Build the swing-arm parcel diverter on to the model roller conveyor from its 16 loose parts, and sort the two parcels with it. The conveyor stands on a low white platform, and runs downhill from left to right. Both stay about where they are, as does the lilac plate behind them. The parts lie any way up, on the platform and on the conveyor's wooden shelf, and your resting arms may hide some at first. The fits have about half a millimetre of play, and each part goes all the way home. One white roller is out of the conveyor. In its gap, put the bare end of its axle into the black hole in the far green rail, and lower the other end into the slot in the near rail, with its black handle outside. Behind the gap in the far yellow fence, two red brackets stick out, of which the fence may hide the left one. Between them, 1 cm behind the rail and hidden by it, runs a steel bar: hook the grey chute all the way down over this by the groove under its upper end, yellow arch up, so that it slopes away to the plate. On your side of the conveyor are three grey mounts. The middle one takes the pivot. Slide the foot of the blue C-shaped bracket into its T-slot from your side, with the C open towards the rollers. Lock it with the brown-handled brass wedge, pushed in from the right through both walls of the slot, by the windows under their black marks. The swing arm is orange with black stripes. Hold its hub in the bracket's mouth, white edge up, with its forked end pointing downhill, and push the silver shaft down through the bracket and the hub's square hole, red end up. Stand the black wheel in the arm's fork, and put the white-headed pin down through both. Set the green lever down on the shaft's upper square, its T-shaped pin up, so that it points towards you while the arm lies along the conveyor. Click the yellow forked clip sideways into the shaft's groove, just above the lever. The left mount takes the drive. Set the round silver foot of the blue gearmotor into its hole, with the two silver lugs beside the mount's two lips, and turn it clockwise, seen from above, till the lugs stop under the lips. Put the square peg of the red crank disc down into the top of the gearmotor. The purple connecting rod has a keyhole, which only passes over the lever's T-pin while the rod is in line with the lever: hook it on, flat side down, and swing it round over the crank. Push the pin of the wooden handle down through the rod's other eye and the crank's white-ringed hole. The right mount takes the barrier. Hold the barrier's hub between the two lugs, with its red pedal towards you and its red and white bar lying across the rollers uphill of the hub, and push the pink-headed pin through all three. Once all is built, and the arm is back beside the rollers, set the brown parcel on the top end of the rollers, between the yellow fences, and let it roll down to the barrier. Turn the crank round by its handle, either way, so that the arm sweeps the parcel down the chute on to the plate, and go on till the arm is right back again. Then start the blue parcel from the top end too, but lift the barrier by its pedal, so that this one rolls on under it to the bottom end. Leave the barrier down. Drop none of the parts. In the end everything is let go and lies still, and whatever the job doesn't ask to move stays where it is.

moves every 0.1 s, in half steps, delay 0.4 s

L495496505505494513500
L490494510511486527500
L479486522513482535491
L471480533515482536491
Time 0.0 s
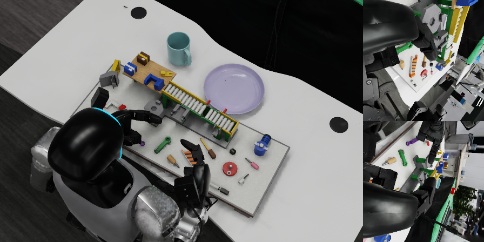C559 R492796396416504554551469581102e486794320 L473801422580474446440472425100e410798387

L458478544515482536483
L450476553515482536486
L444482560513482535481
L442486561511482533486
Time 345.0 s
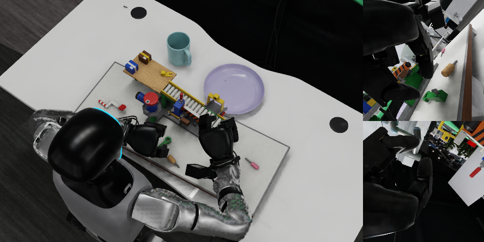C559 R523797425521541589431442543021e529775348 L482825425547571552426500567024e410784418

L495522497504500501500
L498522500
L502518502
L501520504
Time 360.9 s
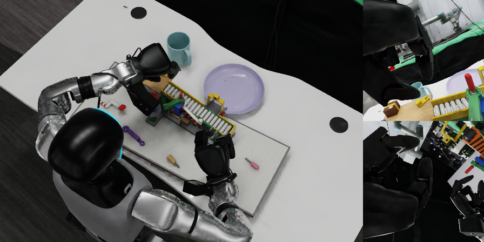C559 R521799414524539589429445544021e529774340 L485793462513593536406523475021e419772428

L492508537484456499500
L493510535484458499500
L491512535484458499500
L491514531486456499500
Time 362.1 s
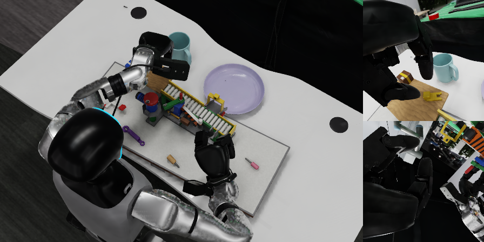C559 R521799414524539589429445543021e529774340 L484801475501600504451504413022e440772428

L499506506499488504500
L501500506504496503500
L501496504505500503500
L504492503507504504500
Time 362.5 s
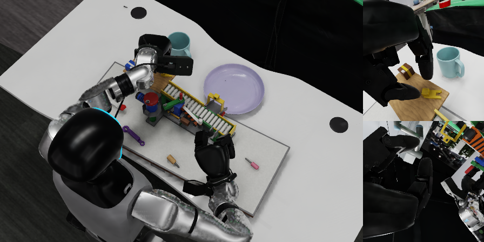C559 R521799414524539589429445543021e529774340 L484803476501600499461499408022e444772427

L504494503507504506500
L504492503507504506500
L502494502507502506500
L502494502505502503500
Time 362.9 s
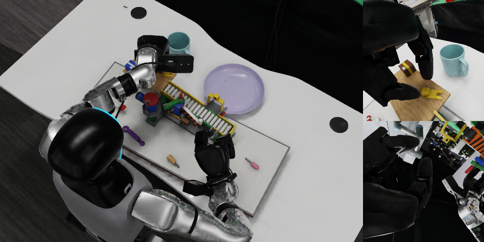C559 R521799414524539589429445543021e529774340 L484805476502600496466497406022e446771426

L502496500
hold
hold
hold
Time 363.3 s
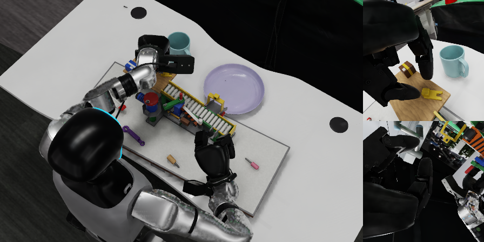C559 R521799414524539589429445543021e529774340 L484804477500600499465499406022e446771426

hold
L501510496500490500500
L501518494498480502500
L497518495498480502500
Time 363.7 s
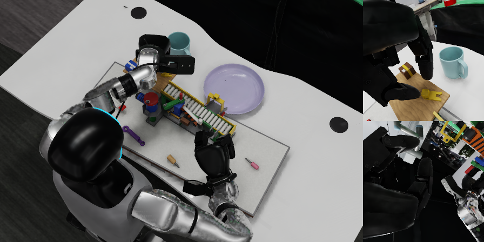C559 R521799414524539589429445543021e529774340 L484804477500600499464499407022e446771426

L491516502500484502500
L492516500500490500500
L496518497498492500500
L498518500
L498524498
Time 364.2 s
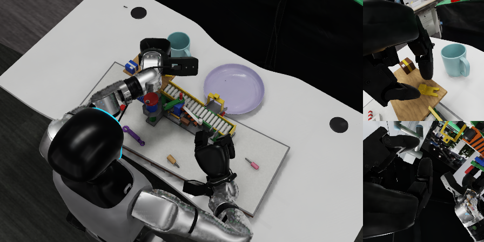C559 R521799414524539589429445543021e529774340 L484806476499600499473499404022e450771424

L498514500
L500508500500500500493
L500506500500500500493
L500506498498500500479
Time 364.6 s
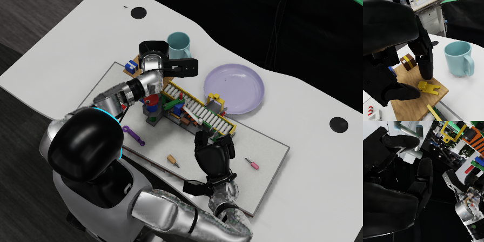C559 R521799414524539589429445543021e529774340 L484809476499600499477499403022e451771423

L502504498498500500481
L503502496498502500490
L500502498498502500493
L500502498500500500493
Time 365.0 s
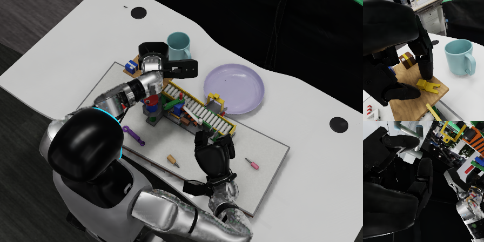C559 R521799414524539589429445543021e529774340 L484810476499600499477499403012e452771423

L498506498498500500493
L498506500
hold
hold
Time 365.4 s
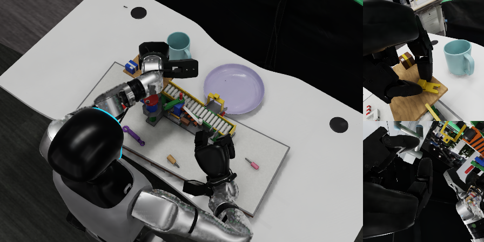C559 R521799414524539589429445543021e529774340 L484810476500600499476499403011e452771423

hold
hold
L498492498
L498484498
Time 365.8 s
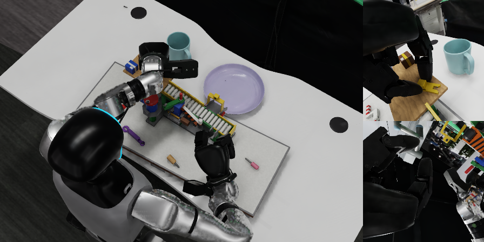C559 R521799414524539589429445543021e529774340 L484810476499600499476499403011e452771423

L500466498
L502450502
L507440487506514501493
L512436470506530501493
L522446445506538499493
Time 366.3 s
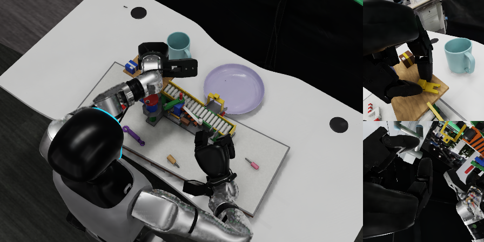C559 R521799414524539589429445543021e529774340 L484808475500600496477497403011e450771424

L527460428502536498493
L528468426502532498493
L518474455502518498493
L514488464503516496493
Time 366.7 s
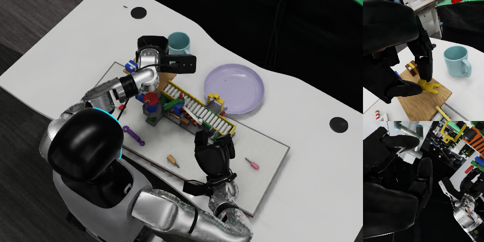C559 R521799414524539589429445543021e529774340 L484800472499600498468498405011e445771427

L511494468503516496493
L513494468503518496493
L510494473503514496493
L508494479503510496493
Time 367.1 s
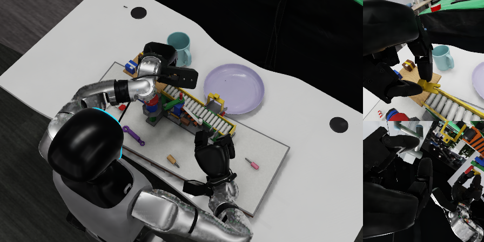C559 R521799414524539589429445543021e529774340 L488796460498600498451497413011e440771428

L504492489503506496493
L503498496
L502504498501504496493
L504506501501504496493
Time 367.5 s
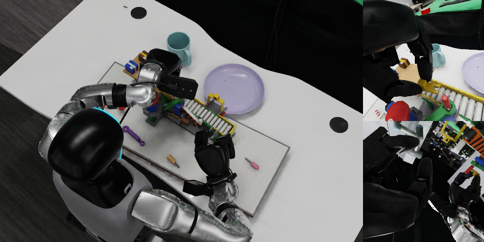C559 R521799414524539589429445543021e529774340 L490796455498600498442497419011e439772428

L506504499501506494493
L506504499501506494493
L504500501
L504494503
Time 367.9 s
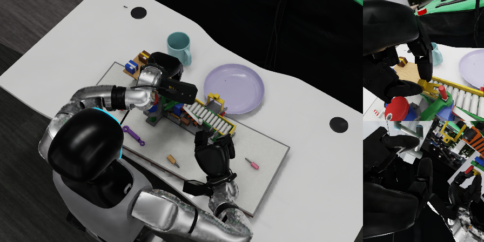C559 R521799414524539589429445543021e529774340 L490798453497600499439497421011e439773428

L504492503
L504492503
L501492504
L501492504
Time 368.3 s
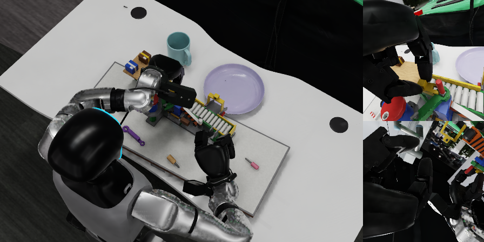C559 R521799414524539589429445543022e529774340 L491800452498600499436498423011e438775427

L501494504
L500496502
hold
hold
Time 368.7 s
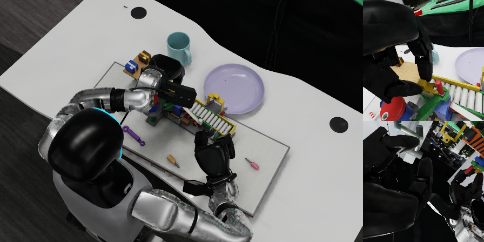C559 R521799414524539589429445543022e529774340 L491799452499600499436498423011e438775427

hold
hold
L502500502500506502493
L503500505500514502493
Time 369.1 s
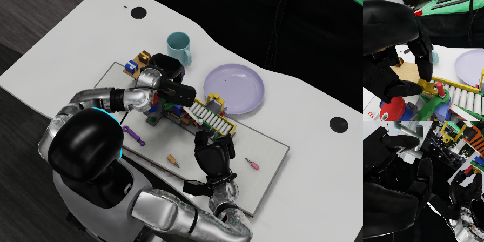C559 R521799414524539589429445543022e529774340 L491799452500600499436499423011e438775427

L503500505500520502493
L504502503498522502493
L506502501498522502493
L506502501496522501493
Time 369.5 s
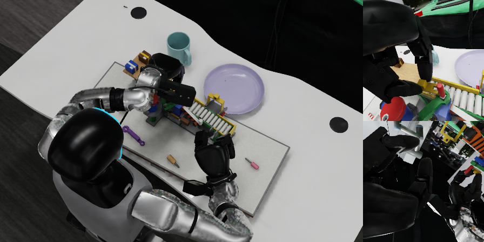C559 R521799414524539589429445543022e529774340 L491798453500600500435499424011e438775427

L504502501496514501493
L502500498496506499493
L503504496
L503508496
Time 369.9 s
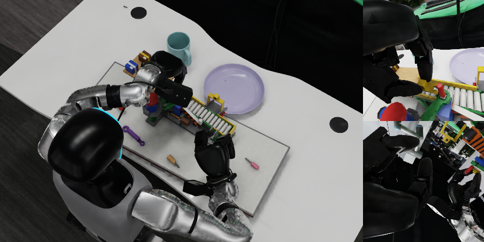C559 R521799414524539589429445543022e529774340 L491798454498600500426499433011e436774428

L505512495
L505514495
L503510496
L503506496
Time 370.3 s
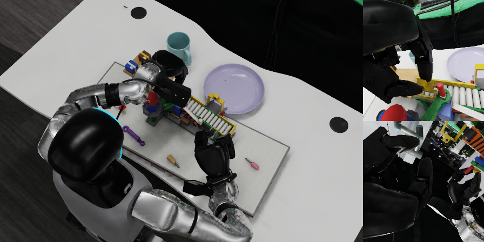C559 R521799414524539589429445543022e529774340 L492799454498600499423498436011e435775428

L503502496
L503502496
L503502496
L503502496
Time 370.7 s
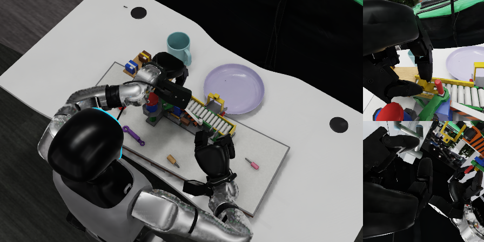C559 R521799414524539589429445543022e529774340 L492800454499600499423498436011e435775427

L503502496
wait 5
L498502498500502502493
L499502496502504502493
hold
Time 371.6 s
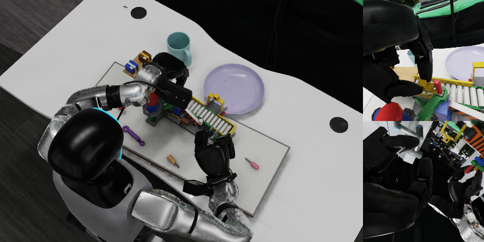C559 R521799414524539589429445543022e529774340 L492800453499600498423498436011e435775427

hold
hold
hold
hold
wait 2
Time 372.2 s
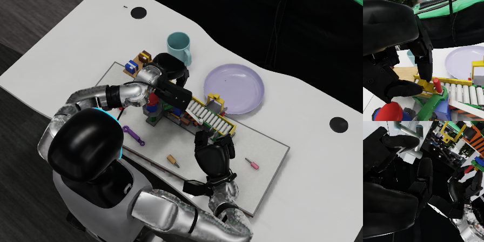C559 R521799414524539589429445543022e529774340 L492801453498600499423498437011e435775427

hold
L500500500
hold
L502500498
L505500495
L508500493
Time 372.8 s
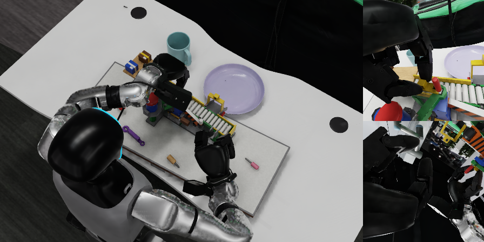C559 R521799414524539589429445543022e529774340 L492801453498600499422498437011e435775427

L510500490
L513498486
L513498484
R500500500500500500496 L515498485
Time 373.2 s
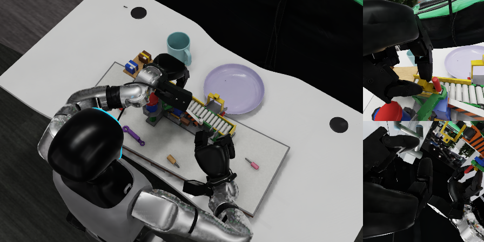C559 R521799414524539589429445543022e529774340 L492801453498600499423498436011e436775427

L515498487
L513498486
L513498486498506498493
L515498487498506498493
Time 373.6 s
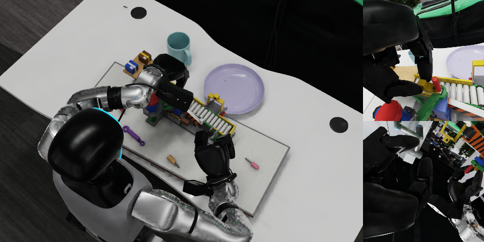C559 R521799414524539589429445543022e529774340 L492801453497600500425498434010e436775427

L515498487498506498493
L513498486498506498493
L513498486498506498493
L513498486498506498493
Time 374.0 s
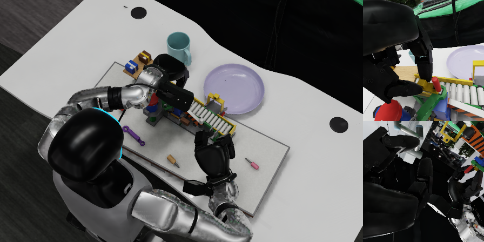C559 R521799414524539589429445543021e529774340 L492801453497600500425498434010e436775427

L513498486498506498493
L513498486498506498493
L513498486498506498493
L513498486498508498493
L510498490498508498493
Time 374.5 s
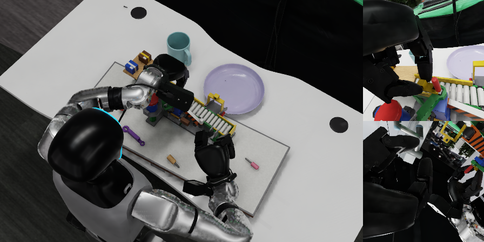C559 R521799414524539589429445543021e529774340 L492801453497600500425498434010e436775427

L505498495498506498493
L502498498498506498493
L498498502
L495498505499502496493
L494498507
L494498507
L495498505
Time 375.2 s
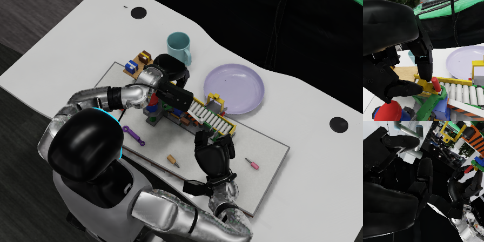C559 R521799414524539589429445543021e529774340 L493801453497600500423498436010e436776427

L495498505
L497498505
L497498505
L497498505
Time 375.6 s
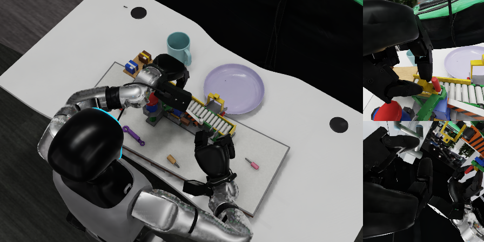C559 R521799414524539589429445543021e529774340 L492801453499600500422499437010e435776427

L497498505
L497498505
L499498504
L499498504
L499498504
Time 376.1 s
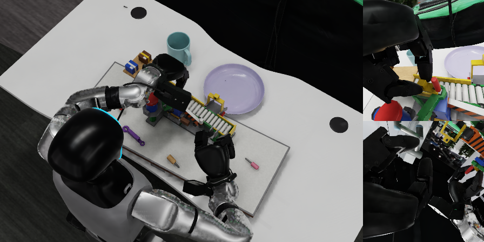C559 R521799414524539589429445543021e529774340 L492801453499600499422499437010e435776427

hold
hold
hold
hold
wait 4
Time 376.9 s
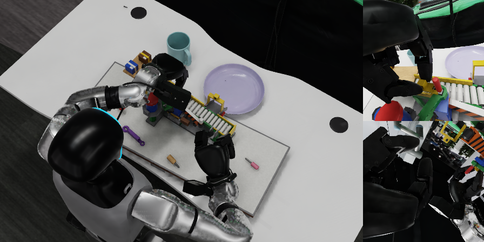C559 R521799414524539589429445543021e529774340 L492801453499600499423499436010e435776427

hold
hold
L500498500501500496493
hold
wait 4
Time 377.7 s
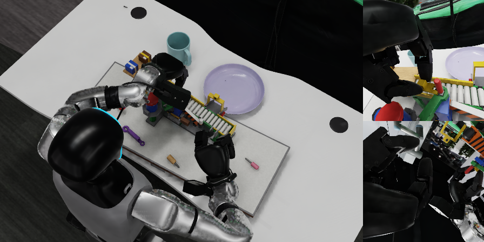C559 R521799414524539589429445543021e529774340 L492800454501600500423500436010e434776427

hold
hold
hold
L500502500502502502493
hold
